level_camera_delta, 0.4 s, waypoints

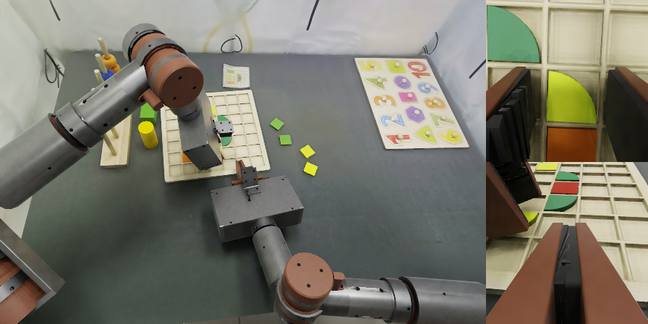R 43 535 265, -23 37 90, 97 0 25, 0. L -10 539 311, 30 95 6, 21 0 -98, 31. Camera 564, 8 88 46, 100 -9 0

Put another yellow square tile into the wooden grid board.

R501502499499500500500 L500469499500500500499
